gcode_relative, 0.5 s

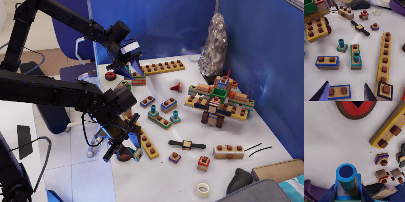R 340 -287 95, 41 -17 -90, 79 56 25, 31. L 468 30 140, 31 -84 -45, -94 -35 0, 44. Camera 161 -819 740, 31 71 -63, 92 -40 0

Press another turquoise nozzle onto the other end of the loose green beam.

T1 G91 G1 X24.4 Y23.4 Z4.8 A16.3 B-0.9 C-11.7 S0.0
T2 G91 G1 X-0.5 Y1.1 Z0.4 A0.2 B0.1 C0.1 S45.2
